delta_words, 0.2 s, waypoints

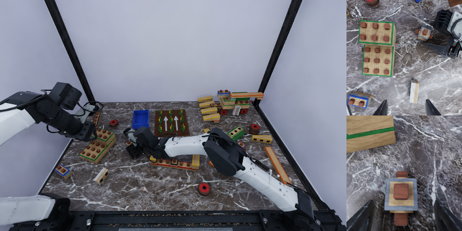R -219 635 516, -69 51 52, 60 0 80, 65. L -328 453 415, 11 91 39, 96 0 -27, 43. Camera 660, -1 65 76, 100 1 0

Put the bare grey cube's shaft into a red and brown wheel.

R left 1 up 1 near 2 cw 1 open 1 L right 1 tipaway 1 open 1
